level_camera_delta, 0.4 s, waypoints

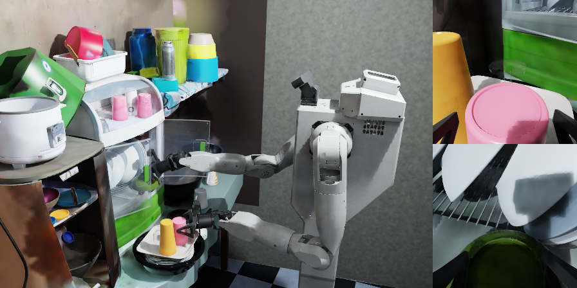R -359 823 1819, -89 42 14, 16 1 99, 70. L -165 950 1554, -99 9 -9, -9 0 100, 89. Base. Head -7 36. Camera 1116, 0 34 94, 100 0 0

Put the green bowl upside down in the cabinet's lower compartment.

R499502500501500500514 L501500499500499500459 B500500500
